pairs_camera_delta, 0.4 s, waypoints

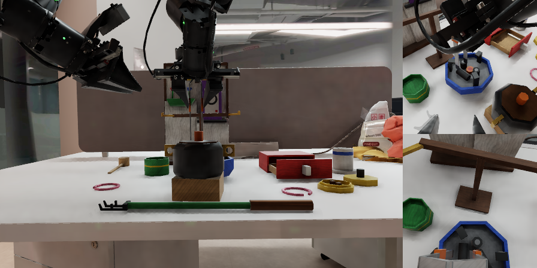R -12 -70 558, -5 67 74, 100 -2 8, 32. L -125 -83 440, 65 39 65, 70 1 -71, 28. Camera 118, -2 -100 -3

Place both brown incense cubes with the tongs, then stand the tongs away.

R: position x=+49 y=-13 z=-25 rotation rx=-1.1 ry=-0.5 rz=-0.7 grip=-3 | L: position x=+0 y=+0 z=+0 grip=+1
